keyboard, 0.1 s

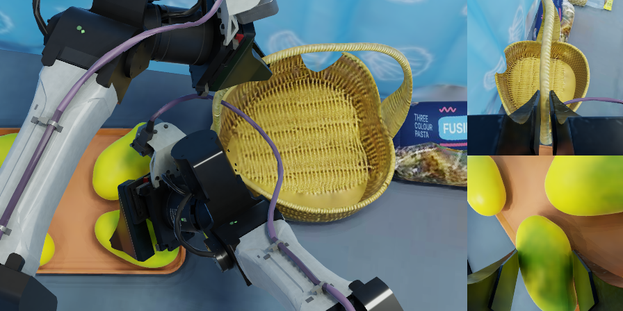R -133 1006 253, -78 59 22, 59 57 57, 60. L 32 793 389, 89 44 10, 17 -12 -98, 9. Camera 1047, 0 94 33, 100 0 0

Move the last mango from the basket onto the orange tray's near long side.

R> f1 x40 L> x9
